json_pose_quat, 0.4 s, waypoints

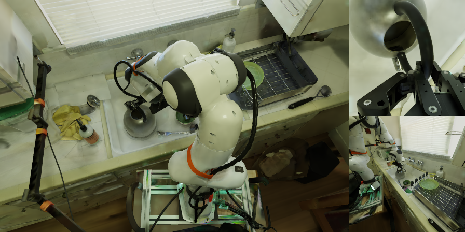R 400 309 61, 0 56 -83, -66 62 42, 19. Camera -174 107 1075, 45 0 -89, 0 -100 0
{"arm": {"position": [0.400, 0.309, 0.061], "rotation": [0.104, -0.339, 0.894, 0.275], "gripper": 0.019}}

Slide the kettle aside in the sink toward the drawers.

{"arm": {"position": [0.368, 0.334, 0.070], "rotation": [0.097, -0.394, 0.871, 0.276], "gripper": 0.000}}
